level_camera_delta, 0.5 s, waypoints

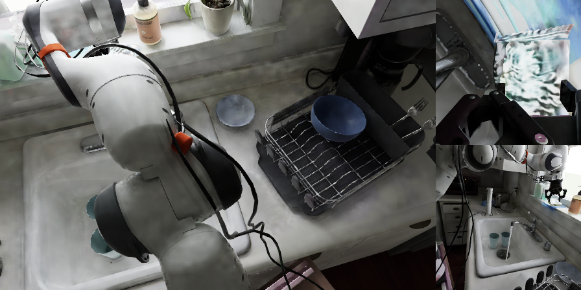R -291 690 676, -8 97 21, 27 -18 94, 60. Camera 993, 0 87 49, 100 0 0

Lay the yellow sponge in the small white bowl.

R534503434500497500459
